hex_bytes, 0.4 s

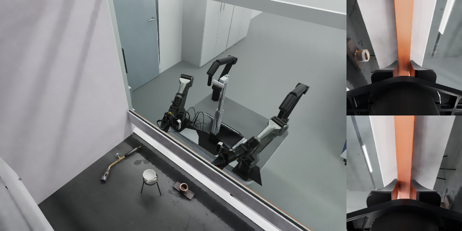R -72 962 880, -37 -4 -93, -3 100 -3, 20. L 214 962 625, -87 -3 -49, 2 -100 3, 20. Camera 1155, 0 69 73, 100 0 0

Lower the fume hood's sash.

7FE9D67F880880A7FFFFF7F762D8038007E9812FE4
